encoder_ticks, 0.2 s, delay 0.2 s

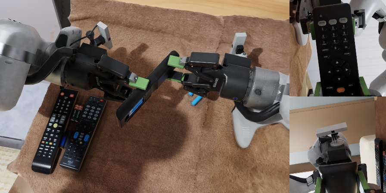R joints -16 35 28 -115 89 107 -56, 559 46 160, 1 100 1, 0 1 -100, 49. L joints -11 26 19 -126 -85 78 63, 485 89 162, -8 -100 -1, 0 -1 100, 51. Camera 152 -5 750, 48 13 -87, 27 -96 0
1869,2450,2369,741,3057,3266,1408,49,1923,2347,2260,620,1086,2940,2764,51

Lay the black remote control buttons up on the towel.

1872,2451,2367,742,3055,3271,1406,9,1927,2346,2256,621,1088,2933,2764,12
